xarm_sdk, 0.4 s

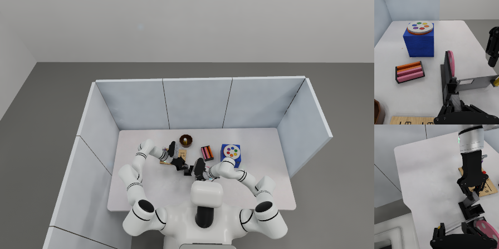R 279 25 147, 13 44 -89, 95 -31 -1, 40. L 388 88 88, -2 -65 -76, -100 3 0, 16. Camera -181 45 1381, 57 3 -82, 2 -100 -2
right.set_servo_cartesian([279.2, 24.6, 146.7, -179.1, -27.1, 71.8])
right.set_gripper_position(555)
left.set_servo_cartesian([387.9, 88.3, 88.0, -179.8, -40.7, -91.9])
left.set_gripper_position(219)

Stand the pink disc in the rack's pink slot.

right.set_servo_cartesian([329.4, -8.2, 151.3, -179.6, -28.6, 79.2])
right.set_gripper_position(569)
left.set_servo_cartesian([387.9, 88.4, 88.0, -179.7, -40.7, -92.0])
left.set_gripper_position(0)
